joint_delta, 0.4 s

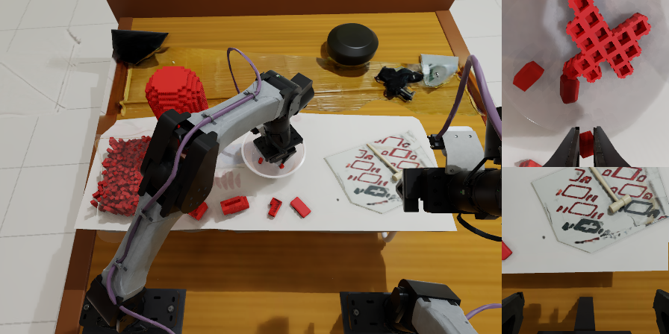R joints -6 53 60 -73 -3 -6, 195 -289 221, 41 1 -91, 0 -100 -1, 89. L joints -40 143 122 -71 8 -69, 348 -44 33, -12 -9 -99, 50 -87 2, 9. Camera -1 0 700, 44 4 -89, 2 -100 -4

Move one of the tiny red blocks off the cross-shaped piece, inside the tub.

R500500500500500500501 L497514500492505495494
